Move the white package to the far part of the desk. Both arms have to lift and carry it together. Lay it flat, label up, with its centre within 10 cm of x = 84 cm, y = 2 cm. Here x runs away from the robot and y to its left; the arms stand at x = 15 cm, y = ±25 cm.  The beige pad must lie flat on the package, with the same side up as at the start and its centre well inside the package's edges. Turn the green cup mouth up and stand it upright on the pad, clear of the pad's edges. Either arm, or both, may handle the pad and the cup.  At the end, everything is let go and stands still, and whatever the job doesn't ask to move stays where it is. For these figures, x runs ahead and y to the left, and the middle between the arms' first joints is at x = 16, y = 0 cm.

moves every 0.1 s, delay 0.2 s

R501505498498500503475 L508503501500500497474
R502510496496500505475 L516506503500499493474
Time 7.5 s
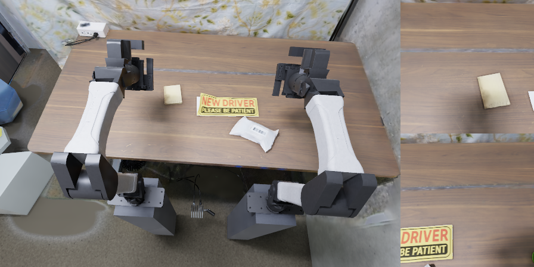C562 R574660375506567574600500493073 L448662382504569572600500495074

R504524491492500512487 L536514505500498485486
R506537487487500518508 L553522506500498478508
R505551480481500526500 L567533505498497471500
R501562476477498531500 L573539503496496467500
R495564471476498536500 L575536501495495464500
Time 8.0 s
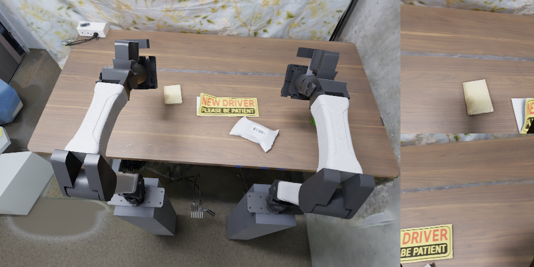C562 R579662374501568573599509490048 L459663384512566575599488495047

R490558467478498538500 L577533500494494462500
R487545467482500540500 L577532494491495461500
R485535468486501541500 L577532489489496461500
R486526471489503542500 L574531480486497461500
R486520472491504542500 L573528473484497461500
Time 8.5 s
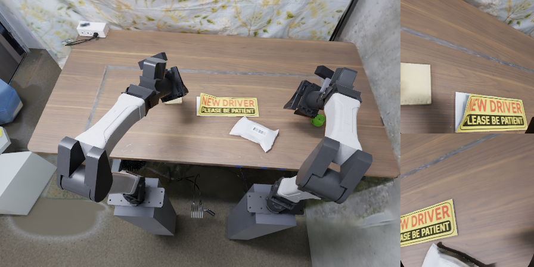C562 R584679367476576561588543481048 L487673381536559572586449499047

R487513475494506542500 L569525464480498461500
R488507477497507541500 L566522459478499462500
R489510479499508540500 L556526460478499466500
R490514481500509540500 L547531463479499470500
R489523485499506531500 L530537475484499478500
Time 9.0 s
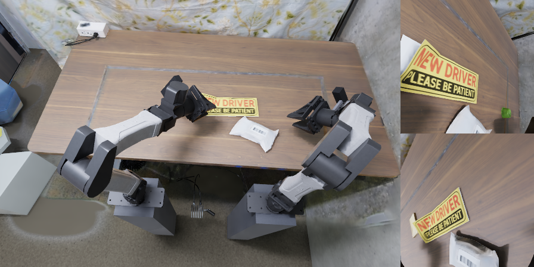C562 R585685360452561563558576470048 L514681368561551561557418511047

R489528490500503522500 L517538485489498485500
R491524496502501512500 L508529494494498490500
R494520498502500506500 L504521496497499493500
R496513499502499504500 L503513495498500496500
R496509498501499504500 L501512493497501498500
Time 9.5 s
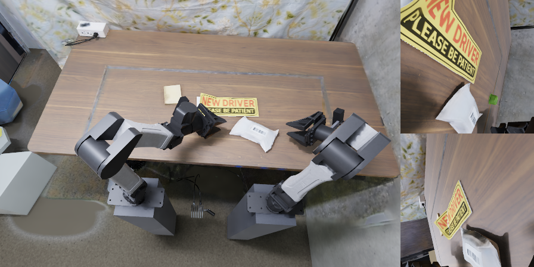C562 R584692356442546567531589466048 L523693360570546555538411525047

R495508497500499504500 L499514491496501500500
R495506497499500504500 L498518490495501501500
R495506496499500504500 L497520489494501502500
R495506496499500504500 L497521489494501502500
R495506496498500504500 L497520490494501503500
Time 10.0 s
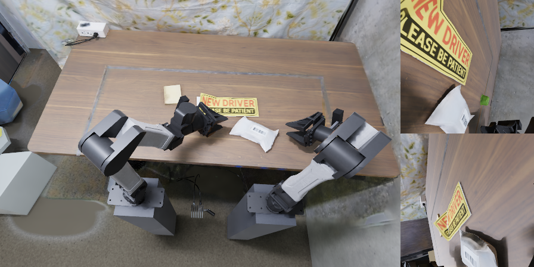C562 R584694357441544568531590469048 L524691362572540557534408522047

R496505497498500503500 L498513493496501502500
R498502498 L499505497
L500502499
hold
hold
